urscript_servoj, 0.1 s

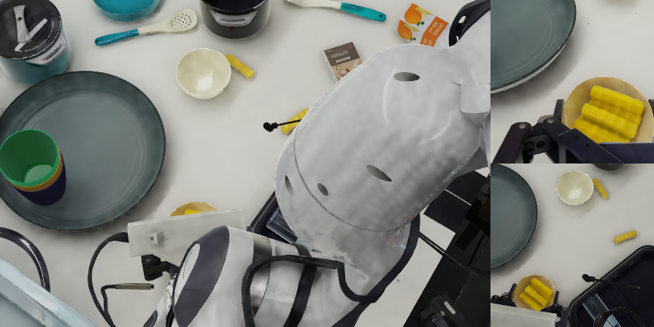R joints 19 39 11 -120 -87 127 -26, 543 146 35, 48 -56 -67, -76 -65 -1, 83. Camera 301 405 1048, 21 -34 -92, -85 -53 0
servoj([0.3259, 0.6828, 0.1850, -2.0942, -1.5270, 2.2196, -0.4618])
rq_move(15)

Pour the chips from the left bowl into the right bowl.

servoj([0.2547, 0.5429, 0.1967, -2.1512, -1.4288, 2.2598, -0.5935])
rq_move(130)
